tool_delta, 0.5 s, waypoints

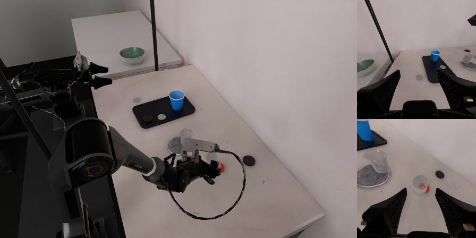R 98 634 456, 52 56 64, 85 -29 -44, 68. L -310 537 840, 89 26 37, 39 0 -92, 94. Camera 702, 0 69 73, 100 0 0

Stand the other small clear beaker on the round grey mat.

R501499543498503500501 L500500500
